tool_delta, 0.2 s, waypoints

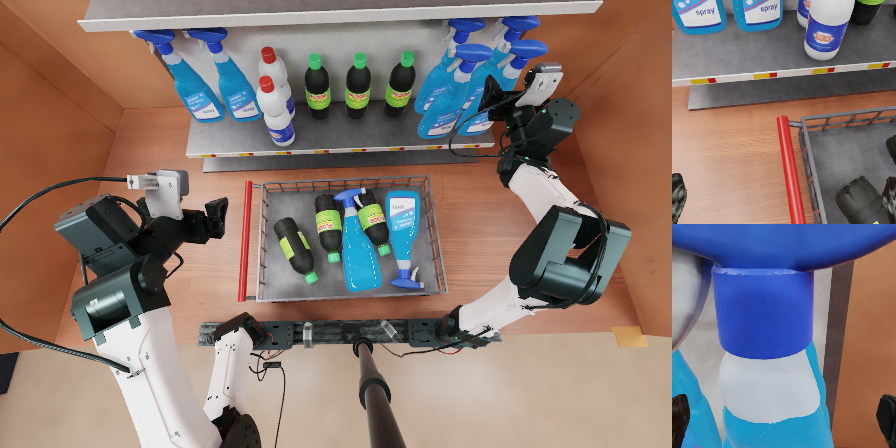R 398 499 508, -4 0 100, 100 2 4, 92. L -272 482 201, 11 59 80, 99 -2 -12, 92. Camera 792, -1 95 30, 100 1 0

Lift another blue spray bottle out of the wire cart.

R495498473500498501501 L500500500501499500501
